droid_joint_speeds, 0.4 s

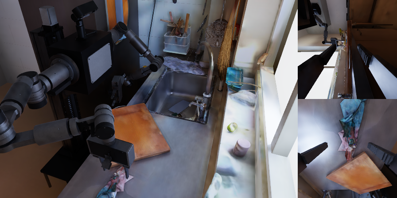R joints 3 31 6 -90 96 95 125, 382 -446 87, 1 8 -100, -100 5 0, 92. L joints -137 -89 -84 -103 83 108 -36, 101 58 20, 25 -97 -1, -1 1 -100, 49. Camera 701 -946 822, -28 78 -56, 94 34 0

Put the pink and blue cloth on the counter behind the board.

[-0.31, 0.01, -0.18, -0.07, -0.17, -0.43, 0.04, 0.00, 0.00, 0.00, 0.00, 0.00, 0.00, 0.00, 0.00, 0.45]
